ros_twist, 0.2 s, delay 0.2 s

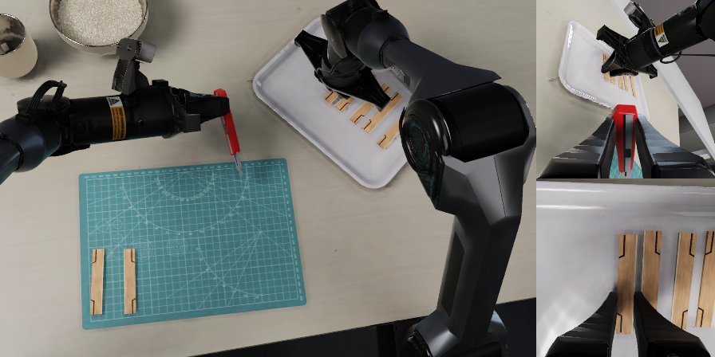R 412 -272 19, 11 -20 -97, -79 -61 4, 14. L 359 -68 109, 14 -95 -29, -57 -31 76, 16. Camera -2 -1 850, 31 -15 -94, -16 -98 10

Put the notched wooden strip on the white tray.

right_twist: {linear: {x: 0.000, y: -0.006, z: -0.004}, angular: {x: 0.00, y: 0.00, z: 0.00}}
right_gripper: {position: 0.000}
left_twist: {linear: {x: 0.000, y: 0.000, z: 0.000}, angular: {x: 0.00, y: 0.00, z: 0.00}}
left_gripper: {position: 0.000}
